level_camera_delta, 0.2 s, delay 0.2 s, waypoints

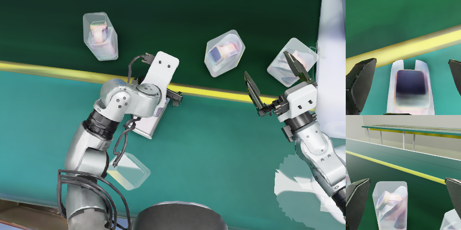R 157 676 199, -45 0 89, 89 2 45, 81. L -57 824 192, 17 92 36, 90 1 -44, 80. Camera 874, -4 99 15, 100 4 0

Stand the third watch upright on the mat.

R499500500500500499501 L495512492490500505502
